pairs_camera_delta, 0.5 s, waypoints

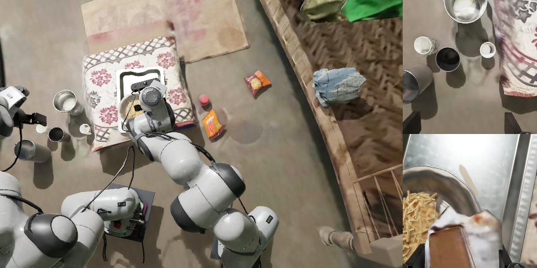R -241 -131 1291, -19 -1 98, 94 -28 18, 72. L -657 -35 1079, 0 21 98, 99 -10 2, 88. Camera 1461, 0 -21 -98

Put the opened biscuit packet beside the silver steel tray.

R: position x=-211 y=+8 z=-10 rotation rx=-0.4 ry=-1.1 rz=-7.4 grip=+1 | L: position x=+0 y=+0 z=+0 grip=+1
